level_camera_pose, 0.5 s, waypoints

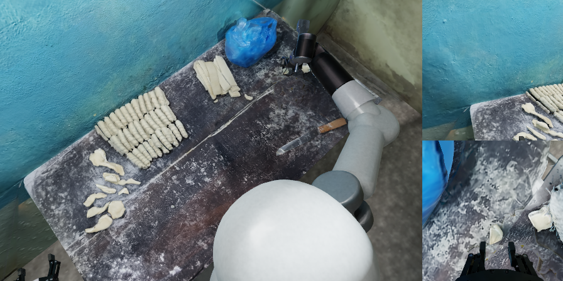R 334 960 717, 8 91 40, 98 0 -21, 35. L -453 772 -50, -43 28 86, 89 0 45, 69. Camera 1021, 0 93 37, 100 0 0
R583740429508591540598500479035 L387693238457528586589500545069

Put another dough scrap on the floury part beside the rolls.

R583741429508591540598500479035
